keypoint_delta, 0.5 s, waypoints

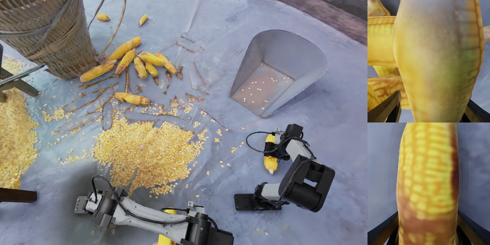R 449 908 347, 6 97 24, 97 0 -22, 59. L 40 808 -20, -3 99 -11, 99 2 -11, 63. Camera 930, 1 87 50, 100 -1 0

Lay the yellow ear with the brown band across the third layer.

R491422500538499490458499513 L486433518524493501515507495
